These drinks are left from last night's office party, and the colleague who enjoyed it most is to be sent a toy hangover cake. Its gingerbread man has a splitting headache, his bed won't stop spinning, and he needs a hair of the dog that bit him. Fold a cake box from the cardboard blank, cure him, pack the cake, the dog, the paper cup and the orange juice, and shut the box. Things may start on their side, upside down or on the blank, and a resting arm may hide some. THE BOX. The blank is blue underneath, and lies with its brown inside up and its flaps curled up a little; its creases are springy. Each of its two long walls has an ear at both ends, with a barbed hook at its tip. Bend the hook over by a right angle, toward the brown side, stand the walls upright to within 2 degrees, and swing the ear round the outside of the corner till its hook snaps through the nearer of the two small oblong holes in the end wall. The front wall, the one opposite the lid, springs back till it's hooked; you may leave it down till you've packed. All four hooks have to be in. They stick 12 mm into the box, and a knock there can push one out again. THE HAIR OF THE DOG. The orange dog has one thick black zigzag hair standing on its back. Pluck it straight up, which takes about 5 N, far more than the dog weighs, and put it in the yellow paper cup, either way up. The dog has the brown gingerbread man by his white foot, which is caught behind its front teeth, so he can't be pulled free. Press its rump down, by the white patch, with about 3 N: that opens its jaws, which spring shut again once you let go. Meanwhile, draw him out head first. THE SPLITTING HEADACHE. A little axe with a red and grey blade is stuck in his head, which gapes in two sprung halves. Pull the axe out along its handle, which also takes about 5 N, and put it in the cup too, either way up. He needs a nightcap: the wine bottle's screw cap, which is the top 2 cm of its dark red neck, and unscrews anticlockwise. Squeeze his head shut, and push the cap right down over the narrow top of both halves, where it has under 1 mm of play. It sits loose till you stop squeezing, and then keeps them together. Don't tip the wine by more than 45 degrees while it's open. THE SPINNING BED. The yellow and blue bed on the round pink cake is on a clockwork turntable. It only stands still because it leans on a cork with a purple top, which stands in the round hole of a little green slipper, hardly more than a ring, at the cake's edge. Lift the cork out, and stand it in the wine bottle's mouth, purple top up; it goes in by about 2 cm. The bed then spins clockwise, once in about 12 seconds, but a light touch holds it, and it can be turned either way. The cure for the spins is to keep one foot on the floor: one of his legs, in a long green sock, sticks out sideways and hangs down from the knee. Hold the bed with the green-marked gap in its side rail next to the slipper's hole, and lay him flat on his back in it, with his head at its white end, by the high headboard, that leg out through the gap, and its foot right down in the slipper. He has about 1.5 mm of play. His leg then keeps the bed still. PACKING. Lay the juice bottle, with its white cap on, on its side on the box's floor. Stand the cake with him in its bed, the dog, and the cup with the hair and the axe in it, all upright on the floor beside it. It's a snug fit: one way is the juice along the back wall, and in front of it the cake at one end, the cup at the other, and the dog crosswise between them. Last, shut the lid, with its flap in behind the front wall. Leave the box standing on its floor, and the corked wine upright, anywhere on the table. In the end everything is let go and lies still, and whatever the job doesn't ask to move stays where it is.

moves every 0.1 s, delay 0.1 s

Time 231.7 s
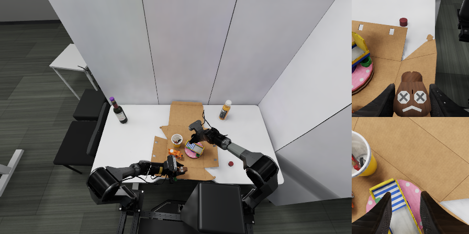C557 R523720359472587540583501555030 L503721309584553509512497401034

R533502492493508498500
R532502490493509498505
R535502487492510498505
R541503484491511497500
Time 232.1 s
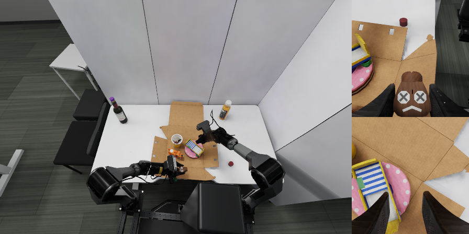C557 R535721357479591537588501547035 L503721309584553509512497401034

R532502487492509498500
R531502485492509498500
R533502482492510498500
R539503479490512498500
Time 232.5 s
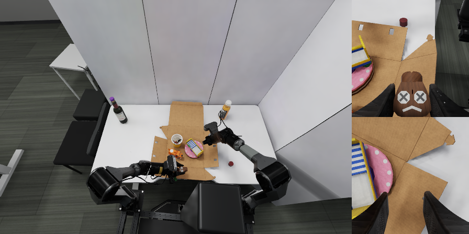C557 R546722353486594532592501538036 L503721309584553509512497401034

R530502482492509499500
R529503480492509499507
R530503476491510499507
R535504472489512498500
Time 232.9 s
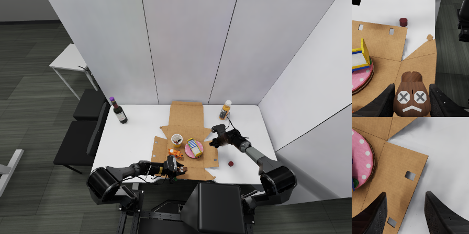C557 R557723348491596526596502528040 L503721309584553509512497401034

R526502478491509499500
R525502475491510499500
R527503471491511499500
R531504466489513499500
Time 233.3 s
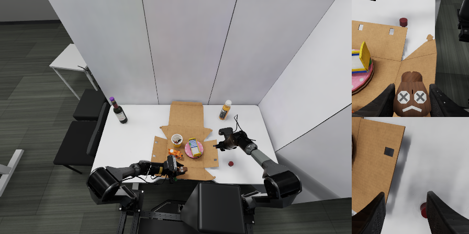C557 R567724341495598518598501518042 L503721309584553509512497401034

R522503474491509500500
R520507473491509500507
R520512471490510500507
R522515467489511500505
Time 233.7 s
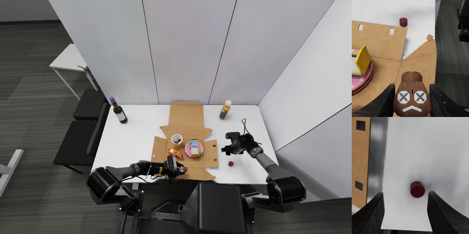C557 R575726333498599510600501506047 L503721309584553509512497401034

R516511475492508500500
R507514484495505501500
R501517491497503501500
R500519494498502501500
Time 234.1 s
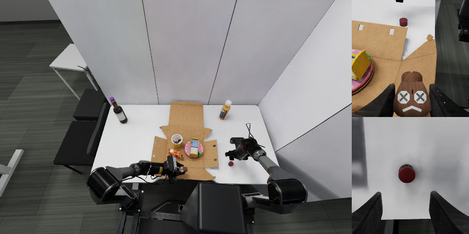C557 R580730326500600503600500499049 L503721309584553509512497401034

R499519497
R499516497
R499513497
R499512497
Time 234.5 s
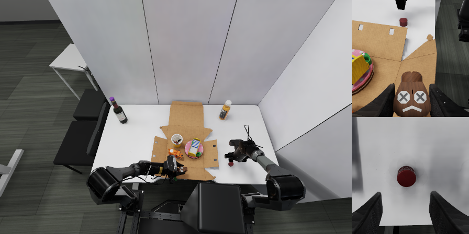C557 R580736325499600503600501499049 L503721309584553509512497401034

R499511497
R499511497
R499510497
R499508497
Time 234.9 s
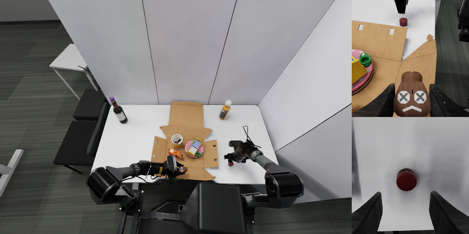C557 R580739325499600503600501499049 L503721309584553509512497401034

R499505497
R499503496
R499502496498502501500
R499502496498502501500
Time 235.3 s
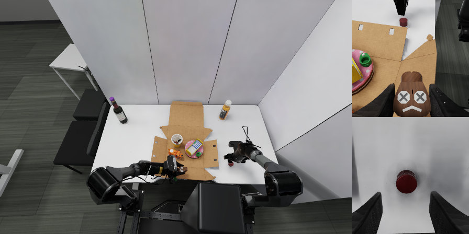C557 R580740325499600503600501498049 L503721309584553509512497401034

R499502496
R499502497
R499502497
R498501497
